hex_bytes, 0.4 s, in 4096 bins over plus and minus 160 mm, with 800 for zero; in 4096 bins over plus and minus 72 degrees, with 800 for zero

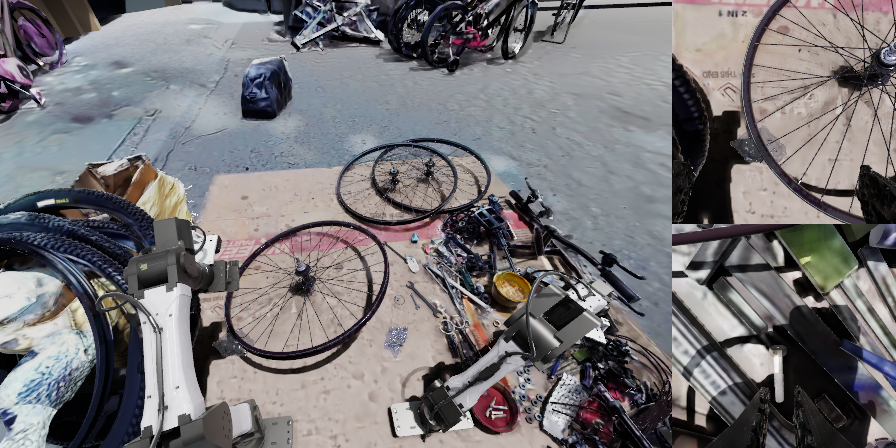R 634 854 334, 21 98 -4, -32 3 -95, 17. L -302 569 366, -5 87 48, 99 -1 11, 94. Camera 894, -2 72 69, 100 2 0

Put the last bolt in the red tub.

7DD7E99087D07CB7F9D13800800800800800800000
